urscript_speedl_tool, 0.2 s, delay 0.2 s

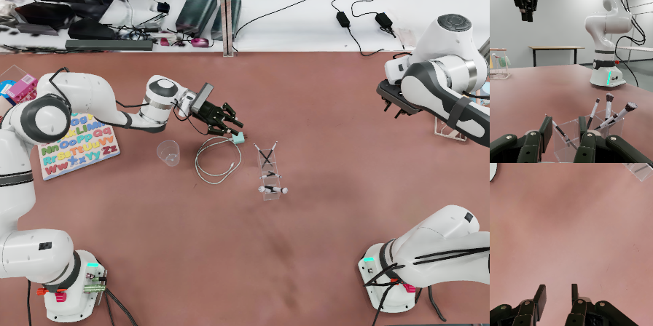R 474 876 598, 0 100 0, -75 0 66, 35. L -13 1042 628, 88 16 -44, -44 -3 -90, 36. Camera 1220, 1 90 43, 100 -1 0

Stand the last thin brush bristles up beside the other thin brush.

speedl(in_tool([0.000, 0.000, 0.000, 0.00, 0.00, 0.00]), a=5) # right
rq_move(155) # right
speedl(in_tool([0.000, 0.000, 0.000, 0.00, 0.00, 0.00]), a=5) # left
rq_move(154) # left
